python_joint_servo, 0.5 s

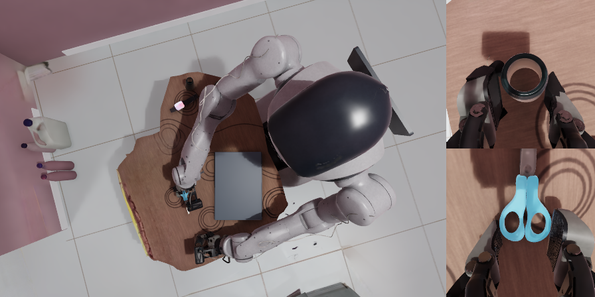R joints -38 -83 28 -47 -79 -30 42, 521 -28 33, 32 23 -92, 94 -22 27, 47. L joints 66 -81 -81 -66 81 -19 -31, 562 213 77, 69 -28 -67, -38 -93 0, 38. Camera 301 -39 1398, -3 -5 -100, -87 50 0
right.servo_j([-0.659, -1.457, 0.489, -0.829, -1.371, -0.521, 0.739])
right.gripper.move(0.047)
left.servo_j([1.146, -1.406, -1.419, -1.146, 1.412, -0.329, -0.534])
left.gripper.move(0.038)

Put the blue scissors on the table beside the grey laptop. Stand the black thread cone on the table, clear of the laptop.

right.servo_j([-0.652, -1.479, 0.476, -0.772, -1.389, -0.517, 0.694])
right.gripper.move(0.008)
left.servo_j([1.133, -1.412, -1.410, -1.086, 1.427, -0.325, -0.487])
left.gripper.move(0.030)
